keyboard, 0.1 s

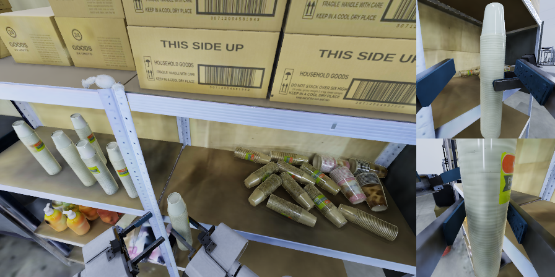R -82 578 296, -77 2 63, 63 -2 77, 48. L -156 543 271, 80 -26 54, 56 0 -83, 77. Base. Head 0 39. Camera 684, 0 63 78, 100 0 0

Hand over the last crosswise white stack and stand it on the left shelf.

R> f5 s1 x5 L> d3 f2 s2 x1
